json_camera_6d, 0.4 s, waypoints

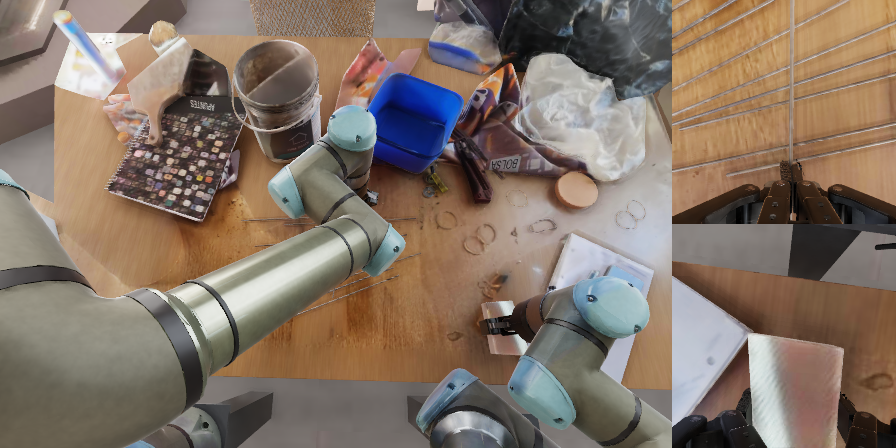R 346 214 718, 1 36 93, -100 8 -2, 65. L 29 -37 824, 1 36 93, -99 -15 7, 3. Camera 794, -1 -36 -93
{"right": {"position": [0.346, 0.214, 0.718], "rotation": [0.086, 0.928, -0.363, -0.996, 0.083, -0.023], "gripper": 0.065}, "left": {"position": [0.029, -0.037, 0.824], "rotation": [-0.168, 0.919, -0.356, -0.986, -0.154, 0.068], "gripper": 0.003}}

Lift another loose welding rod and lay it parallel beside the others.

{"right": {"position": [0.346, 0.214, 0.718], "rotation": [0.096, 0.928, -0.361, -0.995, 0.091, -0.032], "gripper": 0.048}, "left": {"position": [0.036, 0.059, 0.788], "rotation": [-0.683, 0.682, -0.262, -0.731, -0.635, 0.251], "gripper": 0.000}}
